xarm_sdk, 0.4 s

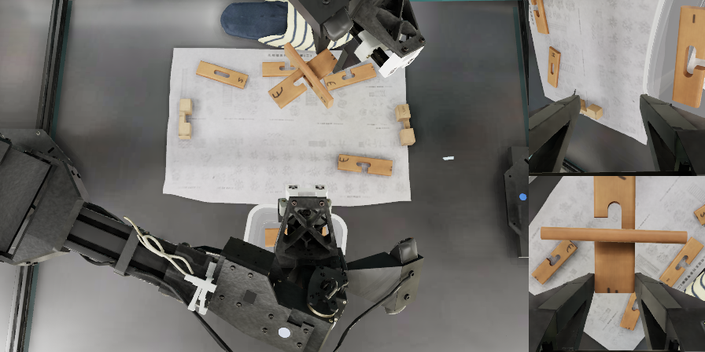R 130 -48 266, -24 30 -92, 79 62 -1, 27. L -60 -17 183, 59 2 -81, -81 -1 -59, 41. Camera -141 14 790, 22 3 -98, 3 -100 -2
right.set_servo_cartesian([129.7, -47.6, 266.1, -179.4, -22.5, 128.0])
right.set_gripper_position(380)
left.set_servo_cartesian([-59.8, -16.9, 182.7, -143.9, 0.6, -89.2])
left.set_gripper_position(576)

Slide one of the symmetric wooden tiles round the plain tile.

right.set_servo_cartesian([136.0, -52.4, 256.9, -180.4, -23.3, 109.7])
right.set_gripper_position(0)
left.set_servo_cartesian([-77.7, -14.6, 145.9, -163.4, 0.3, -88.8])
left.set_gripper_position(581)
